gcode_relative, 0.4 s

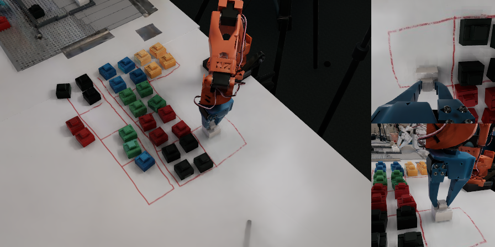R 143 126 36, 1 -2 -100, 99 -15 1, 15. Camera 533 525 838, -36 -45 -82, -79 61 1

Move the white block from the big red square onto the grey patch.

G91 G1 X-1.5 Y-1.0 Z12.5 A0.2 B-0.2 C0.0 S0.0
